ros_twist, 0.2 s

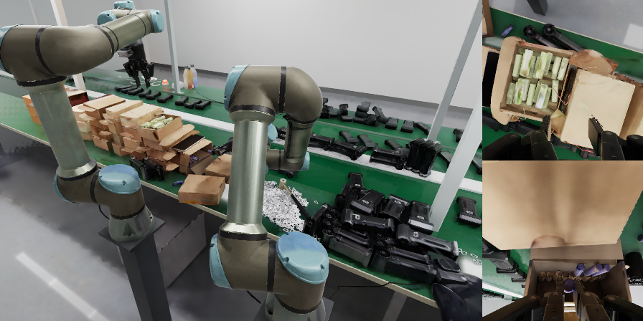R 466 268 117, 1 86 -50, -100 1 0, 13. L 410 609 392, 8 1 -100, -26 97 -1, 44. Camera -440 -410 710, 75 45 -49, 51 -86 0

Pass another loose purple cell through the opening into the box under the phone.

right_twist: {linear: {x: -0.004, y: 0.071, z: -0.081}, angular: {x: 0.00, y: 0.00, z: -0.03}}
right_gripper: {position: 0.000}
left_twist: {linear: {x: 0.000, y: 0.000, z: 0.000}, angular: {x: 0.00, y: 0.00, z: 0.00}}
left_gripper: {position: 0.044}
